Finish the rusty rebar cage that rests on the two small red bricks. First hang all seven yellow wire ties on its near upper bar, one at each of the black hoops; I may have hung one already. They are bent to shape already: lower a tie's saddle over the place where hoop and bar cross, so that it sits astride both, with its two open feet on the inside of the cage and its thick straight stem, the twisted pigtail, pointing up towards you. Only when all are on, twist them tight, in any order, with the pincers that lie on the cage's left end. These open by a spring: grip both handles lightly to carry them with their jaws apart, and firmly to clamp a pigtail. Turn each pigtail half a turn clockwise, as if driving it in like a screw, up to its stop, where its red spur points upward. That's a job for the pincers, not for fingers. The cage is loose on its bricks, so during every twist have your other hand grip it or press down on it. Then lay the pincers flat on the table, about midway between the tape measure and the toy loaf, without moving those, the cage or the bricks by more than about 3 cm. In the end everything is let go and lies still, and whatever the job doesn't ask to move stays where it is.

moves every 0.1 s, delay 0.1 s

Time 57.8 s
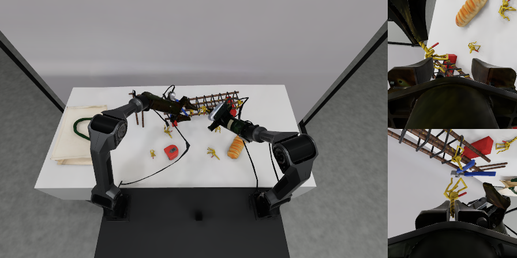C559 R521690389438535570435527429007 L500694387583555509449582476048

R538499523503503491500 L507498503516511504478
R537501526503502489500 L506500504515511504495
R537505529502501488500 L506502504515511505500
R536511529501501487500 L506502504515511505500
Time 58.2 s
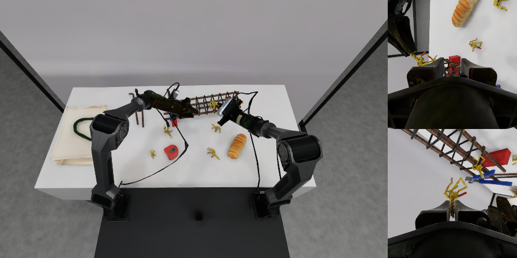C559 R532689396442537573437537431007 L502695387582557508443582495026

R537515528499500486500 L506502504515511505500
R538517527499501486500 L506503504515511505500
R539516527499501487500 L506503504515511504500
R539519526499500486500 L506503504515511504500
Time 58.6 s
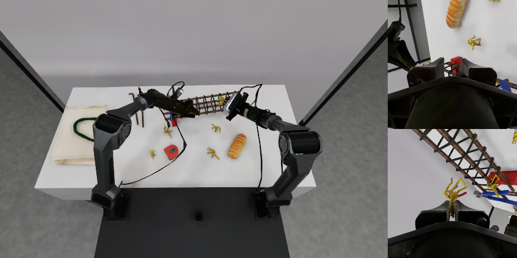C559 R543692405447545572445547431007 L504696387580560506440579513026

R539520526499500485500 L506503505515511504500
R537521524498500485500 L506503505515511504500
R527528524497497484500 L506503505516513505500
R518535525496494483500 L507504505518514506500
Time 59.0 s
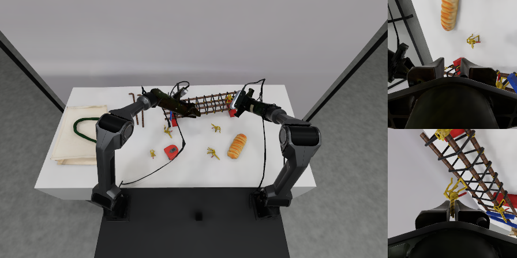C559 R553698412452552570455554429007 L506698387578563504439573531026

R511528518497495487500 L508505505520516506500
R508518510498499493500 L509506505520517506500
R507508506499501497500 L509507506521517506500
R506503506 L508507506520517506500
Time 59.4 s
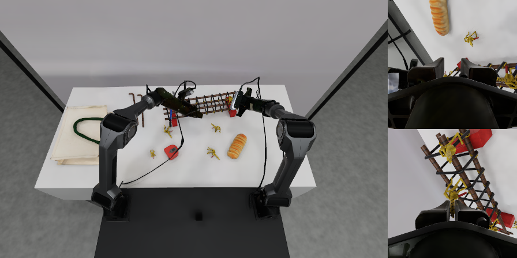C559 R554704415453559566466557425007 L508700387574567503443561555026

R506503505 L508507506520517506500
R506504504 L508507507520517506500
R505503504 L508507507520517506500
R504502503 L508507507520517506500
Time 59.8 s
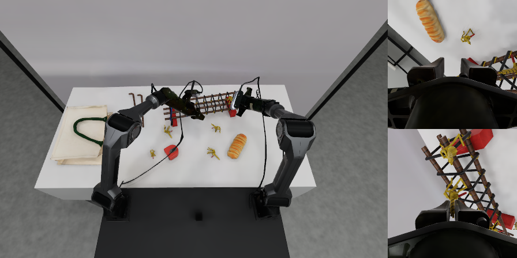C559 R555705416454559566466557425007 L510704388570572502452545575026

R503500502 L508508507520517506500
R502500501 L508508508520517506500
L509508508520518506500
L509508509519518505500
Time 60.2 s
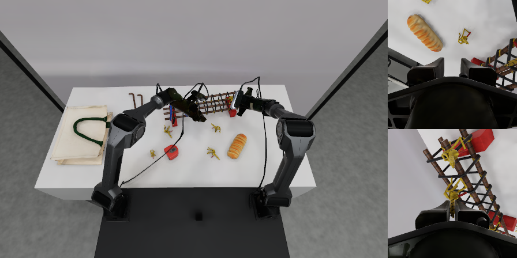C559 R555705417455559567465557426007 L513707388565576502466526590026

L509508509519518505500
L508508509519518505500
L508509508519518506500
L509509508519518506500
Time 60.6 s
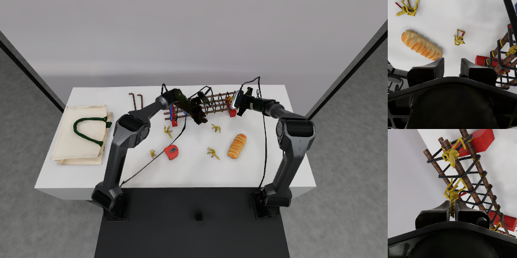C559 R555705417455559567465557426007 L515711390561579503485508599026

L509509508519518506500
L509509508518518506500
L509509509518518505500
L509509509518518505500
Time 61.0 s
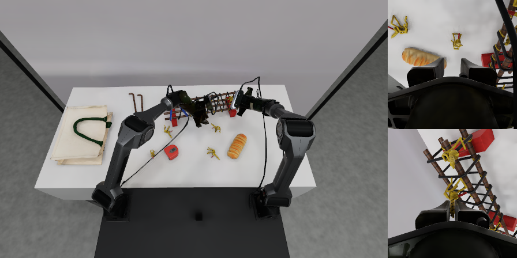C559 R555705417455559567465557426007 L517715391556583504506490599026

L510509509518519506500
L510509509518519506500
L510508509517518505500
L508507508515515505500
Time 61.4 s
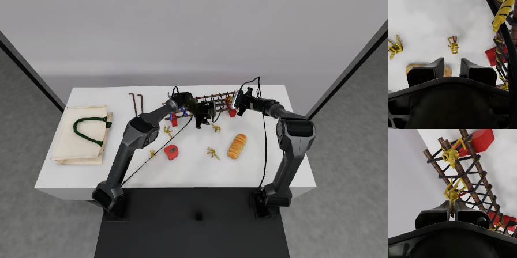C559 R555705417455559567465557426007 L520719392552585507528475593026

L507506507512513504500
L506504507511511503500
L506504507511511503500
L506504507511511503500
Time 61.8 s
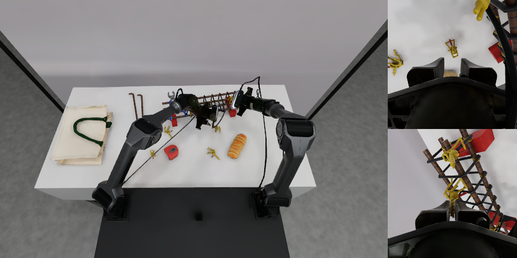C559 R555705417455559567465557426007 L521722393549587509542468585026

L506503507510510502500
L505500507507506501500
L503498507505503500500
L502496506503501499500
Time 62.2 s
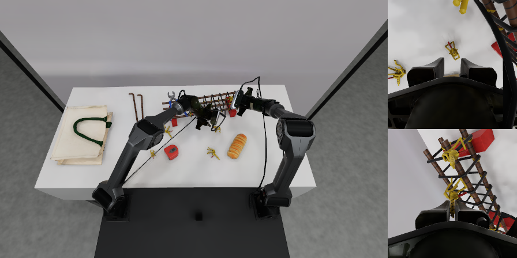C559 R555705417455559567465557426007 L522724393548587510550464579026

L502496506
L502496506
L502496505
L501497504
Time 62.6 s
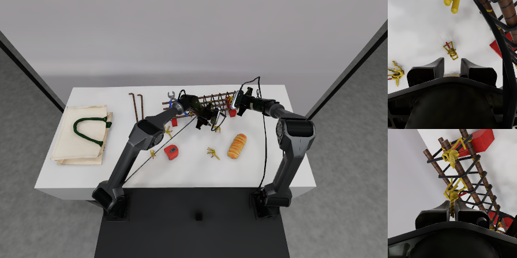C559 R555705417455559567465557426007 L523723394548587510550463578026

L500499503
L500499503
L500500502
hold
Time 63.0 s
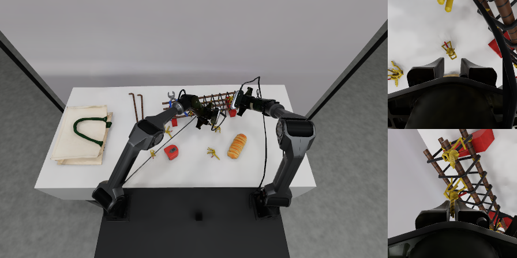C559 R555705417455559567465557426007 L523723394548587511551462578026

R503501499500503500500 L505514504501499500500
R505503497499506500500 L510527506
R505507497499505500500 L510529505
R502508498 L509525502
R499507499 L508514500
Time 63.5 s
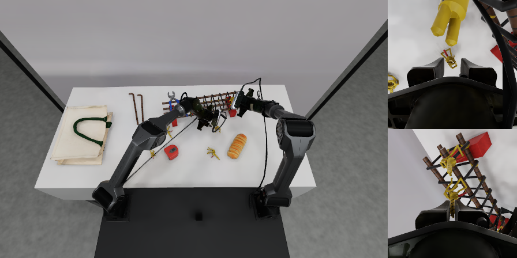C559 R557707416458560568461556427007 L525732396548587511550463578026

R498510499 L507506500
R497513499 L506502500
R497514499 L504500500
R497512499 L503499499501499500480
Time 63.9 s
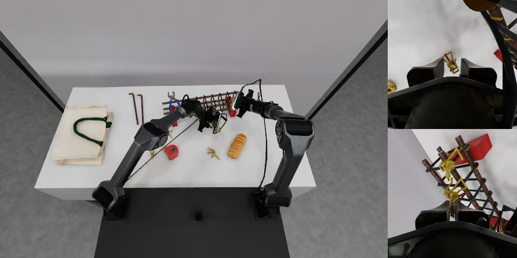C559 R557709417458560569461557427007 L526734396548587511550462578026

R498513499 L503499499500499500480
R498513499 L503499498500499500491
R498511499 L502499498
R499510499 L500494497
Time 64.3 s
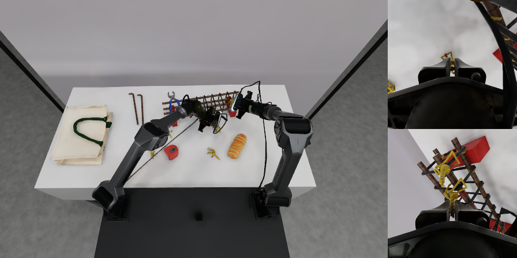C559 R557713417458560568461556427007 L526734396548587512550462578007

R499508499 L497489497
R498506499 L495483498
R498505499 L494480499
R499505499 L493480499
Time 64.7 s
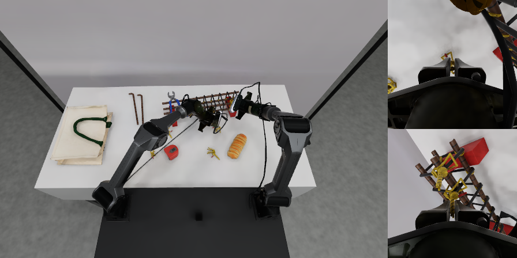C559 R557714417458560568461557427007 L526731396548587513550461578007

R498504499 L492484498
R498504499 L492488498
R499503499 L492489498
R499501499 L492490498
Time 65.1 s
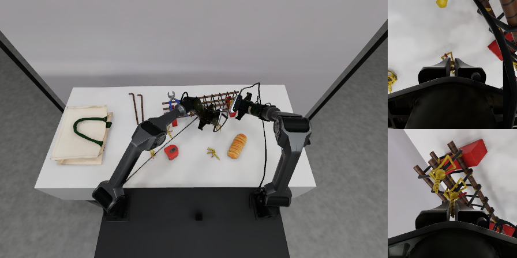C559 R557715417458560568461556427007 L525726395548587513550461577007

R499500499 L492489498
R499500499 L492491499
R499500499500500500519 L493493500
R499500499500500500519 L494496500
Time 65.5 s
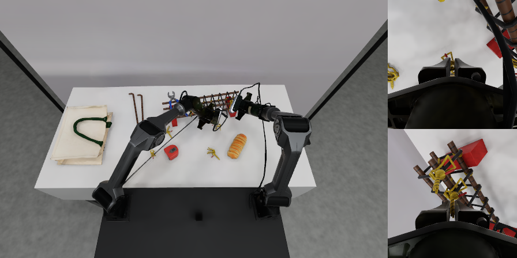C559 R557715417459560568461556427013 L525724395548587513550461577007

R499500499500500500511 L494497500
L495497500
L495497500
L496498500
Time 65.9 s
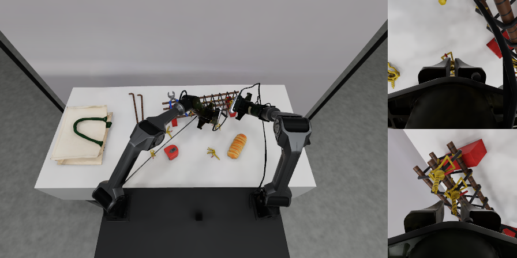C559 R557715417459560568461556427024 L524724395548587512550461578007

L497499500
hold
hold
hold
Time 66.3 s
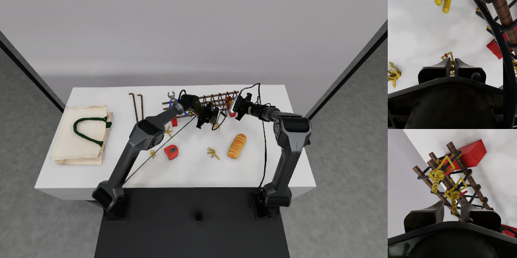C559 R557715417459560568461556427024 L523723395548587512550462578007

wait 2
R505493492 L502500498499493502500
R510487484 L503501496497486504500
R512481478 L505501496496480505500
R514477476 L508500494497478505500
R519478481501506500500 L509499495498477503500
